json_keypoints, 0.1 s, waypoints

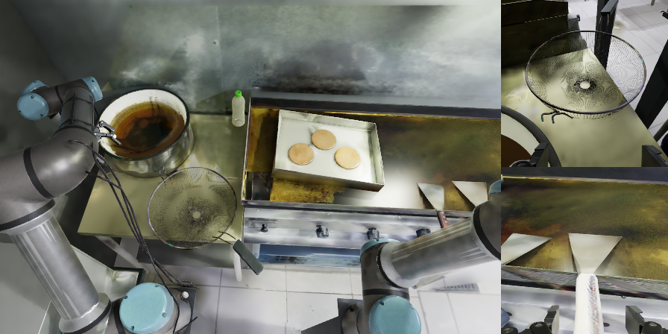R 287 -776 273, 71 9 -70, 12 -99 0, 66. L 514 590 269, -27 -61 -74, -92 39 0, 87. Camera -82 42 1213, 52 3 -86, 6 -100 0
{"right": {"points": [202.4, -786.4, 357.5, 282.1, -733.3, 273.5, 292.3, -818.5, 273.1]}, "left": {"points": [546.3, 663.6, 358.0, 464.9, 611.0, 269.2, 563.7, 568.7, 268.7]}}

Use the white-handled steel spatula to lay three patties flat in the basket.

{"right": {"points": [227.9, -780.1, 334.3, 307.3, -727.6, 249.5, 317.3, -812.6, 249.6]}, "left": {"points": [545.7, 663.6, 358.3, 465.0, 611.0, 268.9, 563.9, 569.1, 268.8]}}
